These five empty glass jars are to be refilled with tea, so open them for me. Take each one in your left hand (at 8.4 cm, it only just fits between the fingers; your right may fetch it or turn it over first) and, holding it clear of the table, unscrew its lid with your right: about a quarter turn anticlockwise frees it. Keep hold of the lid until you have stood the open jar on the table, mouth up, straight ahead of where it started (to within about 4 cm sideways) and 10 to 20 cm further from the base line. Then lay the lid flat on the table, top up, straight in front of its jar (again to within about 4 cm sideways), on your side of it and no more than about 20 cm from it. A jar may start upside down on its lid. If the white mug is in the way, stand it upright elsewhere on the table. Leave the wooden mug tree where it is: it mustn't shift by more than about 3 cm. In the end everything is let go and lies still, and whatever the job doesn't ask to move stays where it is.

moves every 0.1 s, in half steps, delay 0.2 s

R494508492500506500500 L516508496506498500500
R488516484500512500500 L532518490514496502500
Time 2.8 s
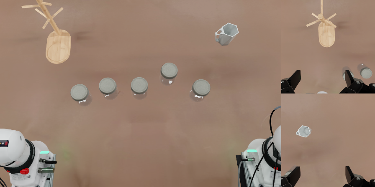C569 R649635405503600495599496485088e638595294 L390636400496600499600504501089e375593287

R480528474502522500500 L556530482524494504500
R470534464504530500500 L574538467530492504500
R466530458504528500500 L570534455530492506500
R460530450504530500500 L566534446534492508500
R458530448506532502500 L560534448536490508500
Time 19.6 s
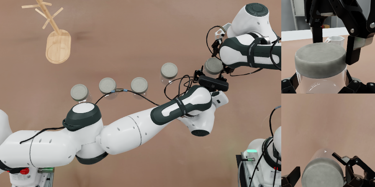C569 R585725367498600497532498405088e625592277 L583735370531525592595501467084e452682281

R494504496502500494500
R494502494502500494500
R492502494502498494500
R490500494502498494500
R490500496502498494500
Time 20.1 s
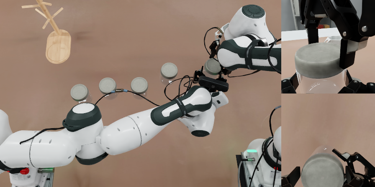C569 R583726366498600497532498405088e625593277 L583735370531525592595501467084e452682281

R494500498502500494500
R498498500502500494500
hold
hold
hold
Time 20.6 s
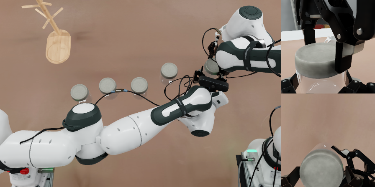C569 R581726365498600497532498405088e624593277 L583735370531525592595501467084e452682281

R502500502502498494460
R500502502502498496460
R500502500500498498460
R500502500498500500460
R500502500498470500460
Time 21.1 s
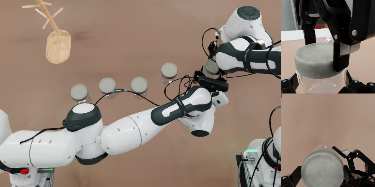C569 R581725366500600499532498405083e624593277 L583735370532525592595500467084e452682281

R500502500498442500460
R500502500498404502490
R502504498498376502490
R502504498496360502490
R502504496496358502490
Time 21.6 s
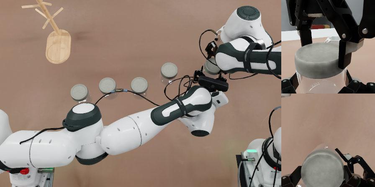C569 R581725366501600499556499417083e625593277 L583735370531524592595500467084e452682281

R502504496496360502490
R502504496496360502490
R502504496496360502490
R502504496496360502490
R504504496496378502490
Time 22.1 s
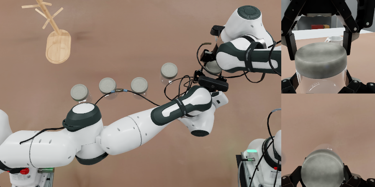C569 R581725366501600500600499492083e626592278 L583735370532525592594500467084e452682281

R504504496496396500490
R504492498496432500490 L500508500
R504480498496460500490 L500518500
R506466498496480500490 L494526506
R506456498496490500490 L488532514
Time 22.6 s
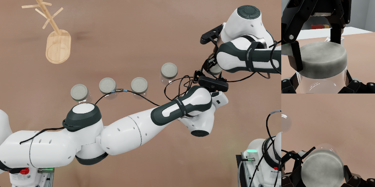C569 R581725366500600500584500554083e627592278 L583735370532525592594500467084e452682281

R506450498498502500490 L470532532502498500490
R508450498498508500490 L458528546
R510458494500512500490 L456520550e504466494
R510464490500516502490 L462522540e502472498
R508468490498516502490 L470528524
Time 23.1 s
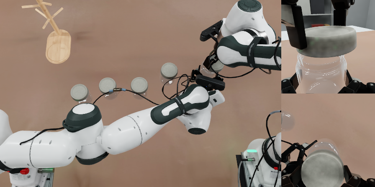C569 R581720367501600499583500556083e627592277 L579739374531524592594502467084e452682281

R508472488498516502490 L480532512496500496490
R506474488498514502490 L486532508496500494490
R504476490498514504490 L488530508496500494490
R504478488498510504490 L490526506
R504480488498510504490 L494526502
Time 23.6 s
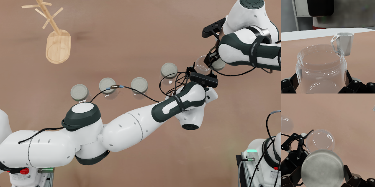C569 R581717367502600499587499549083e627592274 L575742379531523592595503467084e453680281

R504480488498510504490 L496528500
R504480488498510504490 L498532500
R504480488496508504490 L500534500
R504480488496506504490 L500530500
R502482490496506504490 L502524502
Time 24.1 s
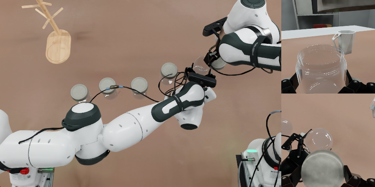C569 R581716367502600500589498546083e627592273 L574745379531524592595502468084e453680281

R502484490498504504490 L504518502
R504486490498504504490 L506514502
R504486490 L506512502
R504486490 L506512502
R504486490 L506512502
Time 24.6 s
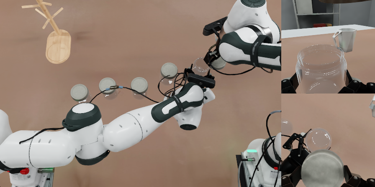C569 R581715367502600499590499544083e628592273 L573746379531524592595502468084e452681281

R506490494 L506508502
R506496496 L506504502
R506502498
R504506498
R504508498
